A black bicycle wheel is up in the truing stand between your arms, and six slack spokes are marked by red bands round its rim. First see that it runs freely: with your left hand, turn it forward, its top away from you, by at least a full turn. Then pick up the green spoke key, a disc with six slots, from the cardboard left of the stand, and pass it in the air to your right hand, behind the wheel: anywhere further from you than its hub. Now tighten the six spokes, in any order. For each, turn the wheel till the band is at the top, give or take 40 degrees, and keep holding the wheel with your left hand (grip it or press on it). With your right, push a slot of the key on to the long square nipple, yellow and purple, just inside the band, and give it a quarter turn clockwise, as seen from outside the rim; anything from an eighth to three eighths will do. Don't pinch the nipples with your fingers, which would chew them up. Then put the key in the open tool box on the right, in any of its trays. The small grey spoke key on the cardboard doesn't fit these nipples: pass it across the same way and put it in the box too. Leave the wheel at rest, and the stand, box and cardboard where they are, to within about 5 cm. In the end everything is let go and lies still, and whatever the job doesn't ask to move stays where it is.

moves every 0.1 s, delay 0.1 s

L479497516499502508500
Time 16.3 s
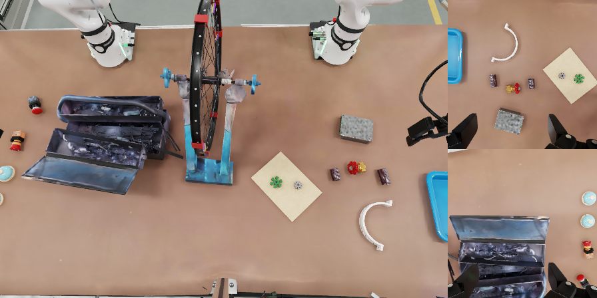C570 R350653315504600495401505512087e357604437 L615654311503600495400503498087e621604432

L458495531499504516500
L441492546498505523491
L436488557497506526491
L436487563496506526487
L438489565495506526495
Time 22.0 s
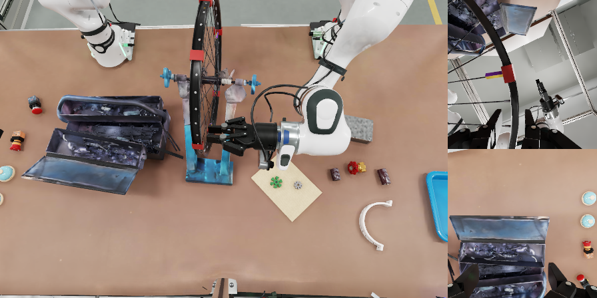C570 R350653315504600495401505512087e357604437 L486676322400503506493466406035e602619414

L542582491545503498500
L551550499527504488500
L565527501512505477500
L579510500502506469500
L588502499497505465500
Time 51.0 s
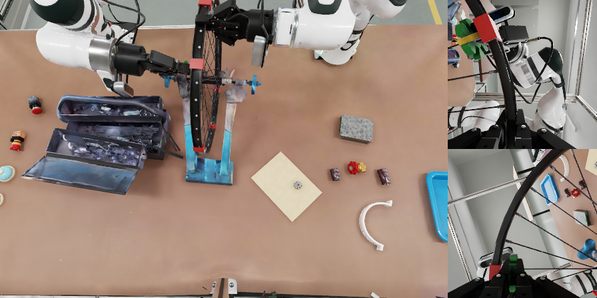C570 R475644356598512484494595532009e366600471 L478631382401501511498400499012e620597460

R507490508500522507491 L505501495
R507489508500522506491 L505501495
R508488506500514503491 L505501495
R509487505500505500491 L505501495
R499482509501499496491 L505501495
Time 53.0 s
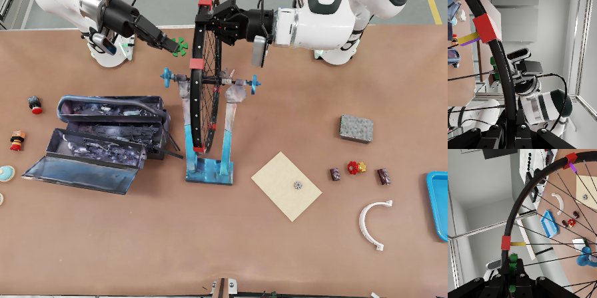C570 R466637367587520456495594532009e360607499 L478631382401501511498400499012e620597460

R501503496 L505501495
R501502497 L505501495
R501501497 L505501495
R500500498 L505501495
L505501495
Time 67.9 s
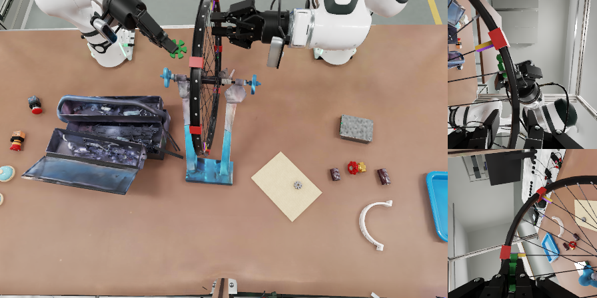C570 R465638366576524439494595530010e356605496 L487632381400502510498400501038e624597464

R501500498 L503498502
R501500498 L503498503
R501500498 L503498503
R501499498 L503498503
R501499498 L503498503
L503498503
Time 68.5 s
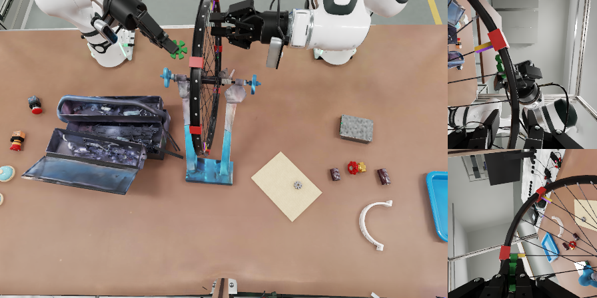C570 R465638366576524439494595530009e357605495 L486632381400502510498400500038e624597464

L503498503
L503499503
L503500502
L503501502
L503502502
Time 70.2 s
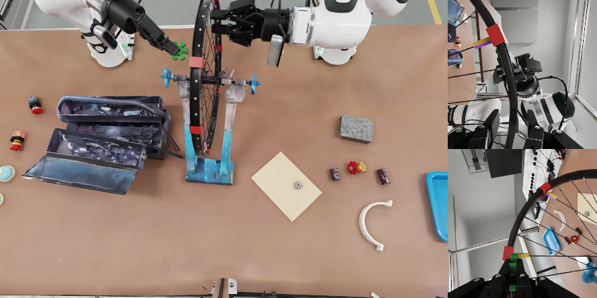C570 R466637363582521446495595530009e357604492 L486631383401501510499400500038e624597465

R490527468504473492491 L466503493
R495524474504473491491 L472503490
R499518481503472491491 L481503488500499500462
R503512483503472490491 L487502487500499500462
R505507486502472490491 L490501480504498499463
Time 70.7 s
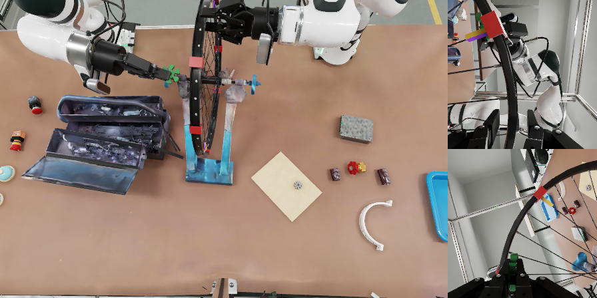C570 R461645352597513478495595532009e359600473 L481632384401501511498400499031e621597463

R506506488502472490491 L492501473507498499477
R507504493502472491491 L490505451517498498489
R507503496502471491491 L488509432525499497489
R508501499502471490491 L486516419531499497489
R508500500502470490491 L485523414533500496490
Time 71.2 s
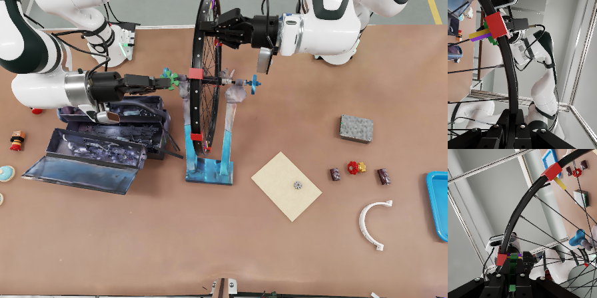C570 R461647349599500512496594534009e363601447 L480632375400501509497402481011e617598458

R508500500502470490491 L485532414534501496490
R508501500502470490491 L486539418533501495490
R508501500502470491491 L486547423533501495490
R508501501502469491491 L487553427532501495490
R506500501502477494491 L488559433532502495490
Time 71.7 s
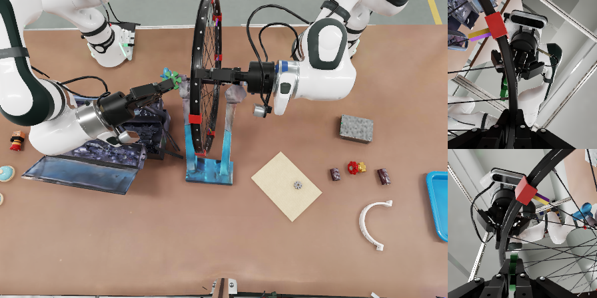C570 R463647349589487544496594535009e368610424 L478641349400500508495420440011e604603440

R504499501501485497491 L489565438532502495490
R501498502500491499491 L489571444533502495490
R499494506500494500491 L490575450533502495490
R498493508500496501491 L491579458533502495490
R499494509501496501491 L492582464533502496490
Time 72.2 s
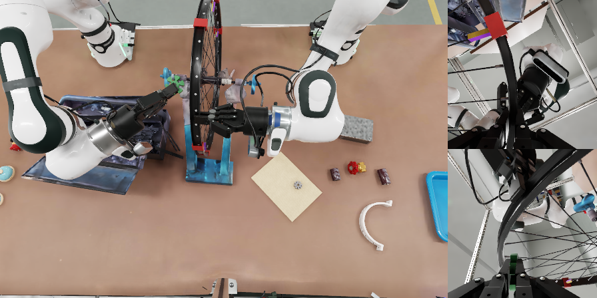C570 R465648347581482556496594535009e371619412 L476661329400501508493453412011e595615422

R499496508501497501491 L492573474528502497490
R500498506 L493563482523502498490
R500499503 L494543490513502499490
L494527495506502500490
L494515498
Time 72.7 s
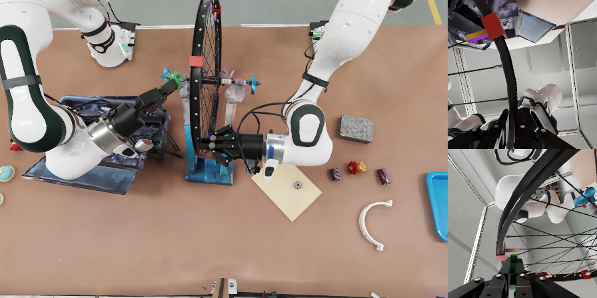C570 R465647349579483559494593535009e371619412 L476682321400502508492484402011e591626412

L494510499
L494509499
L494509499
L494509499
L494509499
L494507499
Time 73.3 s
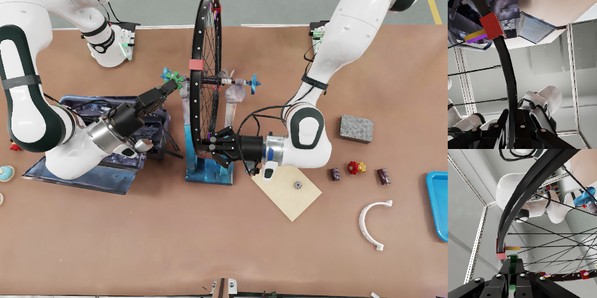C570 R465646349579483558494593535009e371619412 L476683321400501509491485401011e590627410

L494505499
L494502500
L494501500
L494500500
L494500500
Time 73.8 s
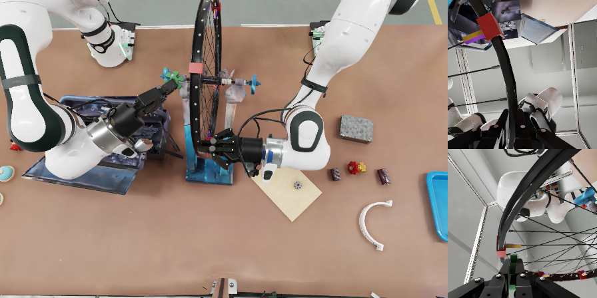C570 R465646349579483558494593535009e371619412 L476685320400500509491486401012e590629409

R506502500500504501491 L494500500
R512503499500508503491 L494500500
R517504497500511504491 L494500500
R520503498500512504491 L494500500
R521499504500509502491 L494500500
R521496509500507500491 L494500500
R517496507500505499491 L494500500
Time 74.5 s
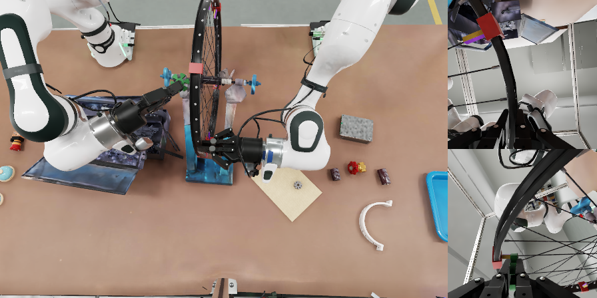C570 R469648349584488552492593535009e371616416 L476685320400500509491486401012e590629409

R512496502500505498491 L494500500
R508497497500504497491 L494500500
R507497495500504497491 L494500500
R507497494500504497491 L494500500
R507497494500504497491 L494500500
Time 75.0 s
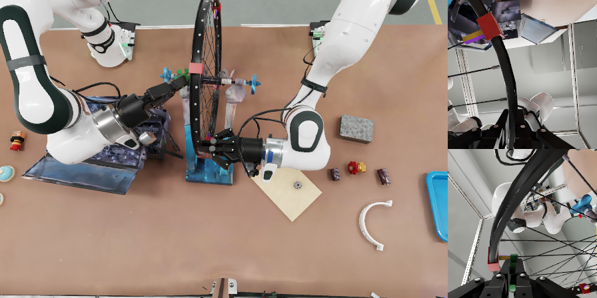C570 R471648352585489552491593535009e371614419 L476685320400500510491486401012e590629409

R506498495500504497491 L494500500
R504499497500502498491 L494500500
R502499499 L494500500
L494500500
L494500500
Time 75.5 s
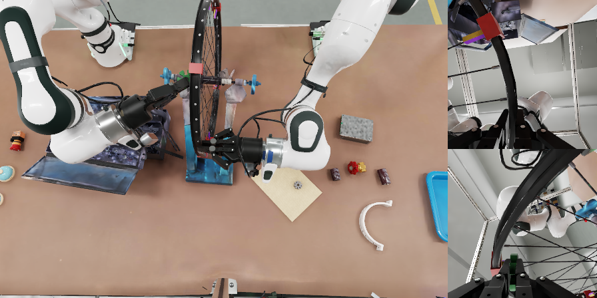C570 R472647350586486549494593536009e371614419 L476685320400500510491486401012e590629409

L494500500
L494500500
L494500500
L494500500
L494500500
R504499503 L494500500
R508497506 L494500500
R512496509 L494500500
R515496511 L494500500
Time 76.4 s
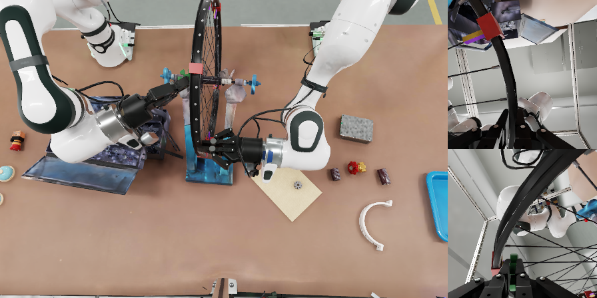C570 R473646351586486549494593536009e372613420 L476685320400500510491486401012e590629409

R512497509 L494500500
R507498506 L494500500
R503499503 L494500500
R502499501 L494500500
R502499501 L494500500
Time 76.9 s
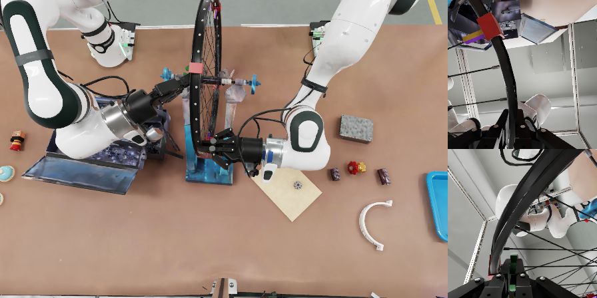C570 R476646353586487549494593535009e373613421 L476685320400500510490486401012e590629409

R502499501 L494500500
R502499501 L494500500
R501499501 L494500500
R501499502 L494500500
R501499502 L494500500
R501499502 L494500500
L494500500
L494501500
L494501500
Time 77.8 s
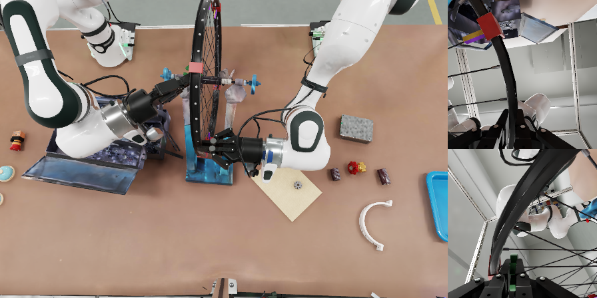C570 R476646353586486549495593536009e372612422 L476685320400500510490486401012e590629409

L494501500
R501497502499507503491 L494501500
R501495504499513505491 L494501500
R500494505499519507491 L494501500
R499493507498522508491 L494501500
R499491508498523508491 L494501500
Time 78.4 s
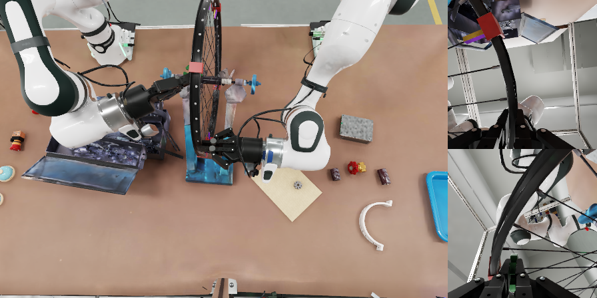C570 R476646353592491539494593536009e370608429 L476685320400500510490486401012e590629409

R499490509498523508491 L494501500
R500490510498523508491 L494501500
R501489511498522507491 L494501500
R501489512499521507491 L494501500
R502489512499520506491 L494501500
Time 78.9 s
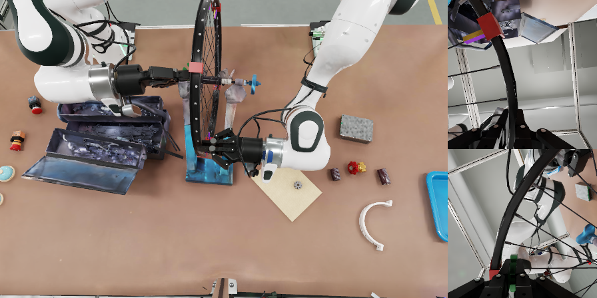C570 R475645354600504508494593535009e365600452 L476685320400500510490486401012e590629409

R503489513499519506491 L494501500
R503489513499519506491 L494501500
R504489513499518506491 L494501500
R505489513499518506491 L494501500
R506489513499518506491 L494501500
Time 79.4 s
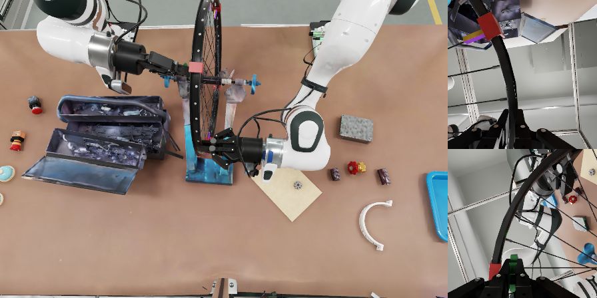C570 R474645355596515478494593535009e361599470 L476685320400500510490486401012e590629409

R507488512499517506491 L494502500
R508488512499517505491 L494502500
R508487511499517505491 L494502500
R510486509499517505491 L494503499
R512483507498516505491 L494503499
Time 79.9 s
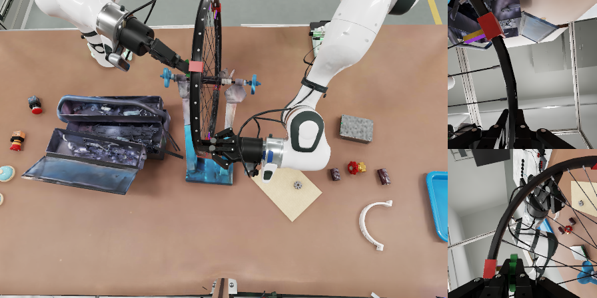C570 R473646358583526451493593537009e360601480 L476684320401500510490486402012e590629409

R513481501497510502491 L494503499
R512480494497504499490 L494503499
R500477494497499497491 L494503499
R488475498497498496491 L494503499
R477472504497498496490 L499503499
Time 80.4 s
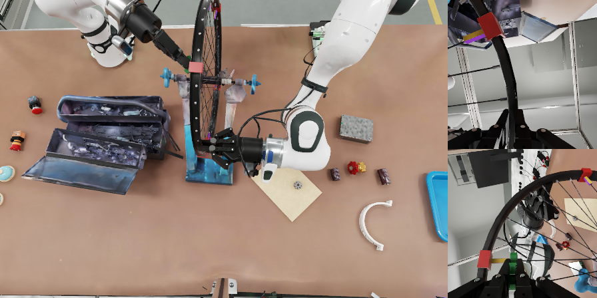C570 R473646361574531440492592538009e361601484 L476684320401500510490486402012e590629409

R470471513497497496491 L505503498
R478474514498496497491 L513503498499500498527
R489478513498495497491 L521503497499500498527
R499482508499495497491 L538502495499500498527
R504486502499495497491 L554501494499500498518
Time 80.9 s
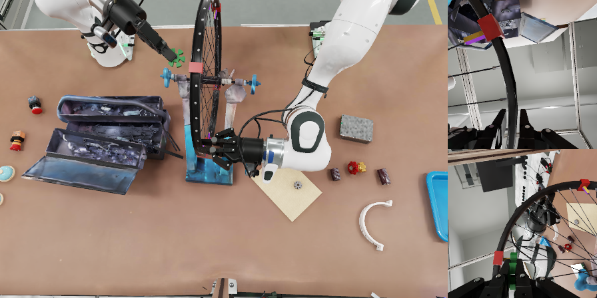C570 R463642364573529438494593536009e354603490 L477684320401500510490486402026e591628409

R506487498500495498491 L553485501492500499506
R507487496499495498491 L547467509484499500500
R506489497499496498491 L532438527471499501500
R505492498 L521416542462499501500
R504494498 L516407561456499501500
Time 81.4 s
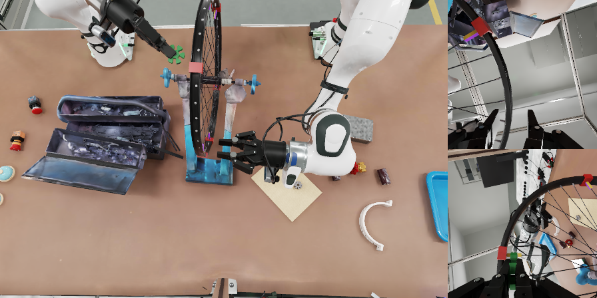C570 R464640364576527441495593536009e353604491 L491676317401498511490467406038e598623411

R504496498 L515409573453498501500
R503496498 L517422585452496501500
R502498498 L519434593452496501500
R502499498 L521450601452496501500
R501501498 L524461606452496502500
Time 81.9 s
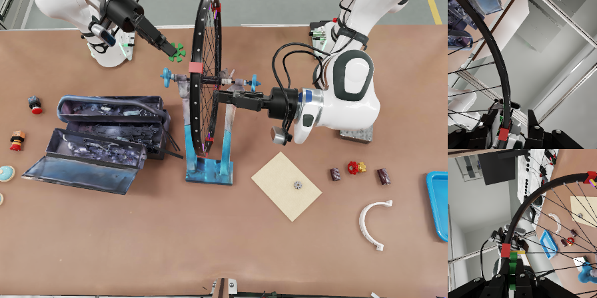C570 R464639364577526442495593535009e352603490 L491641341401498513494418443038e607605435

R501502498 L526476611452496502500
R501502498 L527486614452496503500
R501502498 L527497599460495503500
R501502498 L526503582467495503500
R500501498 L512507553480495502500
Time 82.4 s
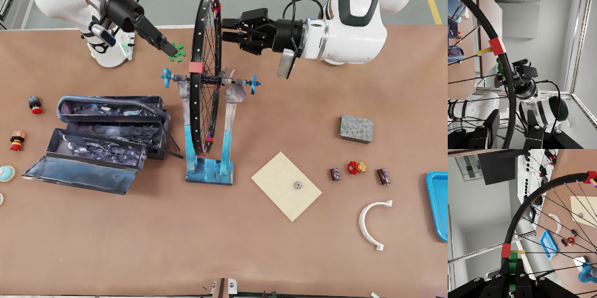C570 R464639364577526442495593535009e352603490 L494630378401501514499400499038e621597464

L497507529490495501500
L483506513496495501500
L474505505498496500500
L480504501499496500500
L488502496500496500500
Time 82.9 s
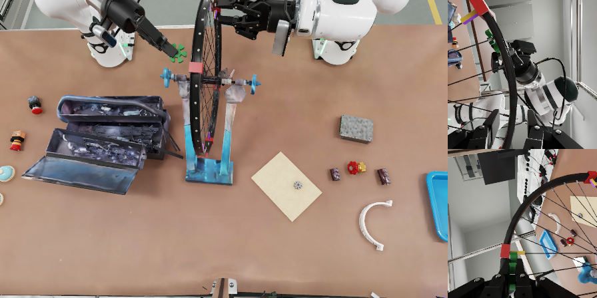C570 R465639364577527442494593535009e353603490 L490632390401502513500401512038e625597474

L496501493500496501500
L500501492500496501500
L502500493500496501500
L502500494500497500500
L502500496
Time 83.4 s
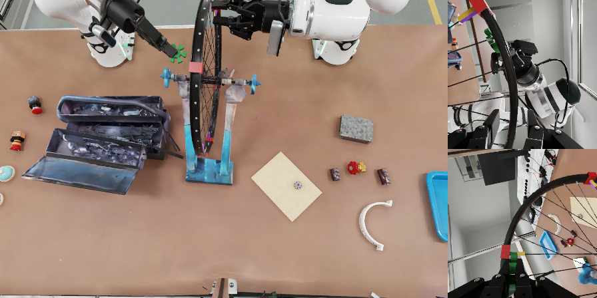C570 R465639364577527442494593535009e353603490 L488632390401502512500401512038e624597473

L502500497
L502499498
L502499499
hold
hold
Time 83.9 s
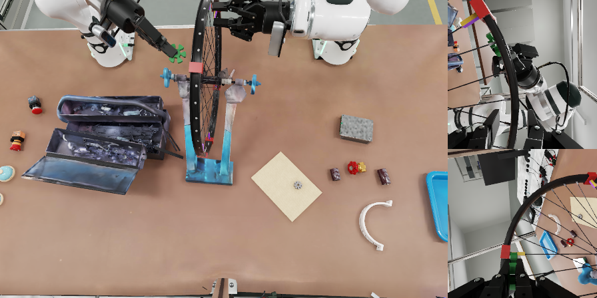C570 R464639364577527442494593535009e353603489 L488632389401502510500401512038e625597472

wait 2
R499507490502492496491 L491499501
R497513480503484492491 L481499501
R494520473505477489491 L471499501
R490527468506475489491 L464501501
R492529473506474489491 L470503499
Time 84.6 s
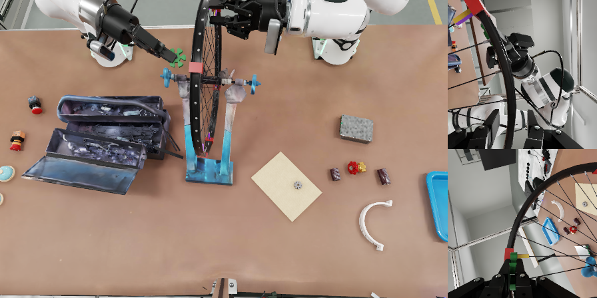C570 R464639359586521454497593536009e353602485 L484631390400501510500401512038e624597471

R497527480506473489491 L479503497
R501522486506472488491 L490503495501500500462
R503516488506472488491 L497501495501499500462
R505511490506472488491 L500500489504499500463
R506510492506472489491 L502499482507500499477
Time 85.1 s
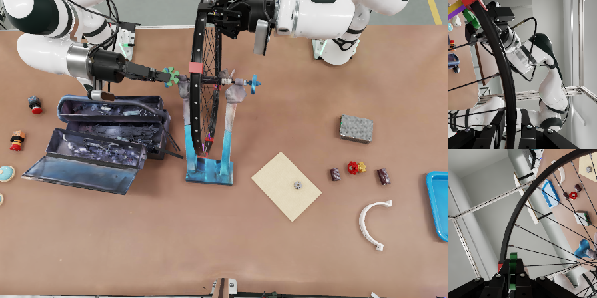C570 R461646351599507486500591542009e357599466 L479632390400502510500401511017e621597468

R507508495505471489491 L500498462517500499489
R507507498505471489491 L498499443525500498489
R507505500505471488491 L496504429531501497488
R507505502505470488491 L495509423533502496490
R506505503505470489491 L495517421534502496490
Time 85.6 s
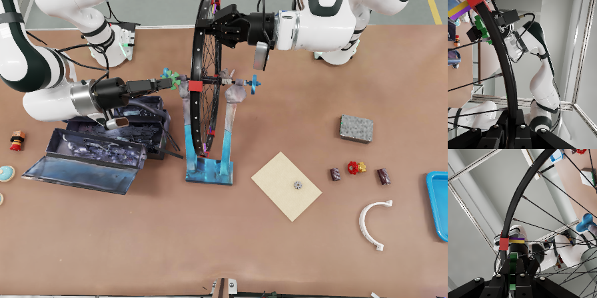C570 R462647349598490519501588547009e365603441 L478632376400501508498401488012e616598460

R506505503505469489491 L495523423534502496490
R505504503506469489491 L495530426534502496490
R505503503506468489491 L496536430533502496490
R503503503505476493491 L497542434533503496490
R501503503503484497491 L498547438533503496490
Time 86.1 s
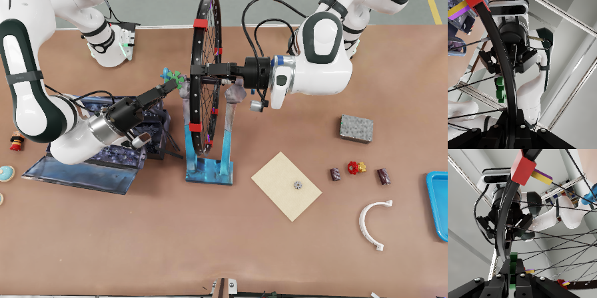C570 R465648350584472547500586551009e373615418 L475641350400501507496415447012e605603441

R498500504502490500491 L499544449529503497490
R495495507502493502491 L500539460524503497490
R494493509502494502491 L501526476515503498490
R494494510502495502491 L502513488508504498490
R496497508501496502491 L503505496503504499490
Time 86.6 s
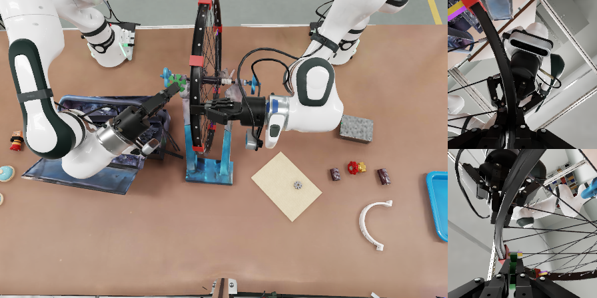C570 R466649349579470554497585552009e375621411 L474654334400501507494436423012e599611426

R498499506501497501491 L503501499501503499490
R499500504 L503500500501503499490
R500500503 L503500500501503499490
L503500499501503499490
L503500499
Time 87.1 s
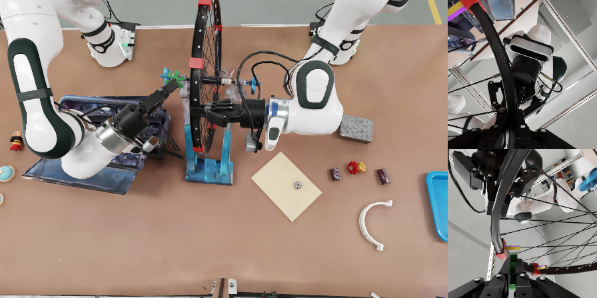C570 R465648350577470556494585553009e375621411 L474655334400501508493436423012e598612425

L503501499
L503501499
L503500499
L503499499
L503499500
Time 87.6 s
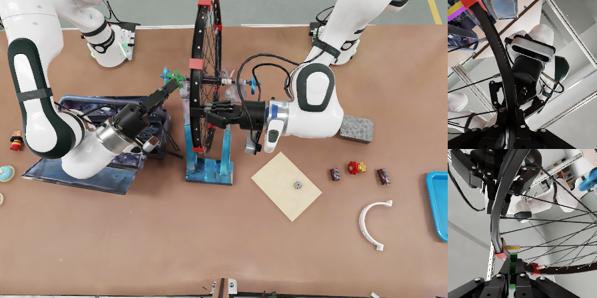C570 R465648350577470557494585553009e375621411 L474655334401502510491437423012e598613423

L503499500
R506499501499503502491 L503499500
R512498502498506503491 L503499500
R517497503497508505491 L503499500
R520497505497510506491 L503499500
R521496510497508505491 L503499500
R521496514498506503491 L503499500
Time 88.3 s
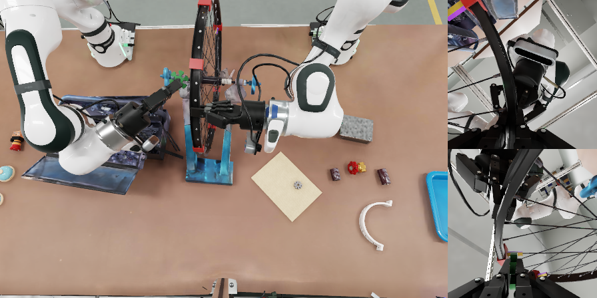C570 R468647350581474553494586551009e374618414 L474655334401502510491437423012e598613423

R516499512499504502491 L503499500
R511502507499503501491 L503499500
R507504502500503500491 L503499500
R504505500500503500491 L503499500
R504505499499503500491 L503499500
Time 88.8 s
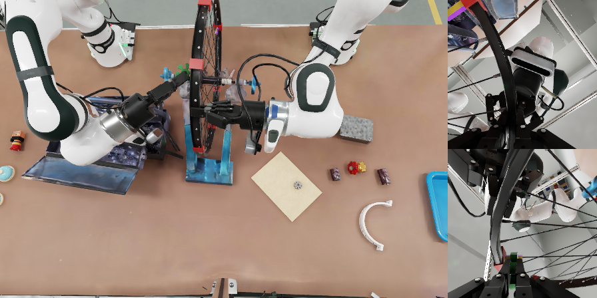C570 R471645354582476552493586550009e374615418 L474655334401502510491437423012e598613423

R504504499499503500491 L503499500
R504502499 L503499500
R504500500 L503499500
R503498500 L503499500
R501498500 L503499500
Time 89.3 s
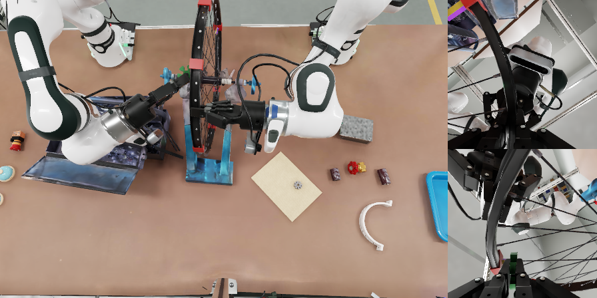C570 R472647354583477551493586550009e375615418 L474655334401502510491437423012e598613423

R500498499 L503499499
R499498498 L503499500
R500499497 L503499499
R500499498 L503499499
R501499499 L503499499
